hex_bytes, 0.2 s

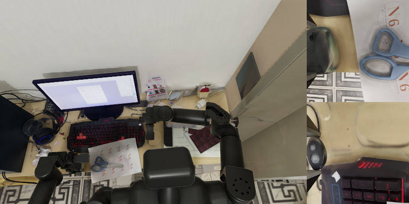R -63 1105 417, -17 94 28, -99 -16 -5, 56. L -480 1125 147, 0 100 0, 6 0 -100, 71. Camera 1166, -2 90 44, 100 2 0

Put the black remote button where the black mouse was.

9777CF7CF8758699119BF800800800800800800571
